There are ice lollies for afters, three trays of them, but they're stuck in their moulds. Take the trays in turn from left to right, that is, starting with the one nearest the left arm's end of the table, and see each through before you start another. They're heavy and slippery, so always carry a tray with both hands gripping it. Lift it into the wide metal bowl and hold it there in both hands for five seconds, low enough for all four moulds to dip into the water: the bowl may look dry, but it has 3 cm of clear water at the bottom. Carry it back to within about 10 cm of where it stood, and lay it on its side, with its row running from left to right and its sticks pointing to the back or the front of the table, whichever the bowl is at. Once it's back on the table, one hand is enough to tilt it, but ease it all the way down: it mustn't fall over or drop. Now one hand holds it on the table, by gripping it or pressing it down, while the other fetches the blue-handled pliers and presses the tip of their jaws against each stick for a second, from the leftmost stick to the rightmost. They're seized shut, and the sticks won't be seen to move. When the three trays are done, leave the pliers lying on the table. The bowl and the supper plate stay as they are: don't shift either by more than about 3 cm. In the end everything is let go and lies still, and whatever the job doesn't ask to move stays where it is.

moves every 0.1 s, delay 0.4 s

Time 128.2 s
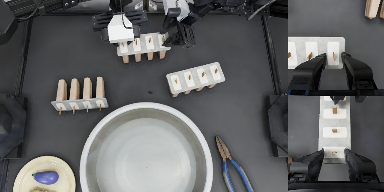C573 R515675351437577490486501599037 L487674345503597475401499487027

hold
hold
R500501499500499500464 L500500499499500500473
R500500499500499500464 L500500499499500500473
R500500500500500500477 L500501499500501500486
R501500500500500499492
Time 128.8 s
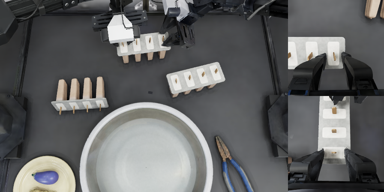C573 R515675351437577490486501599037 L487674345503597475401499487027

R501500500500500499492
R501500500500500500492
R500497500 L499497500
R500494500 L500494500
R500487500 L500487500
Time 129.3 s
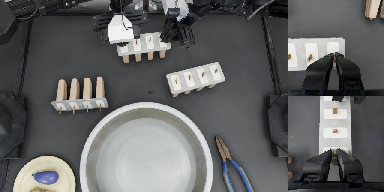C573 R515675351438578490486501599008 L487674344503597475401499487003

R501481501 L499480500
R500481502 L500482502
R501484504 L500485503
R500487504 L500488504
R501488504 L500489504
R500488504 L500489504
